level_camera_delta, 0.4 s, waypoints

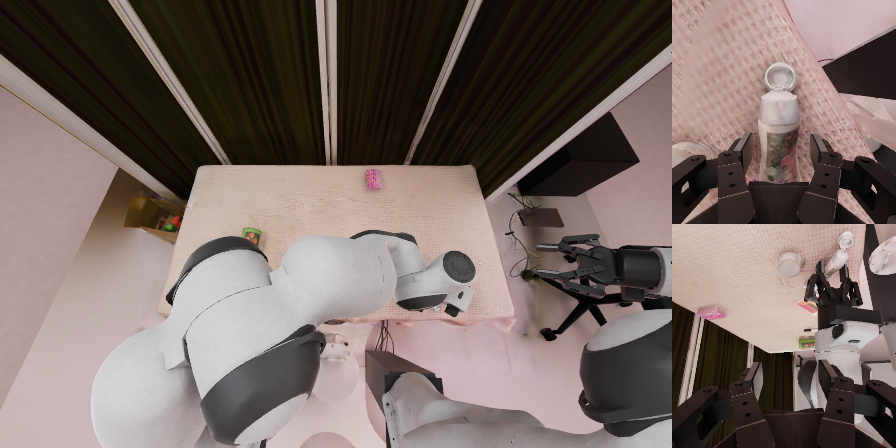R 481 535 141, -80 53 27, -30 3 -95, 50. L 275 802 96, 8 100 -5, -56 0 -83, 51. Camera 834, 0 92 40, 100 1 0

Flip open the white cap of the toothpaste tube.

R500500500500500500501 L495448502499500501499
